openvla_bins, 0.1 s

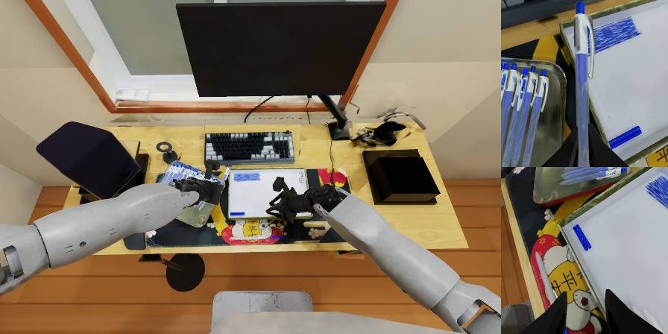R 70 140 847, -74 22 64, 42 -60 69, 31. L -115 85 886, 33 6 94, 92 21 -33, 8. Base. Head 0 62. Camera 925, 0 -46 -89

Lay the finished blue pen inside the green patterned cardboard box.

132 120 128 124 125 141 89 141 125 126 132 138 118 0 128 128 128 128 128
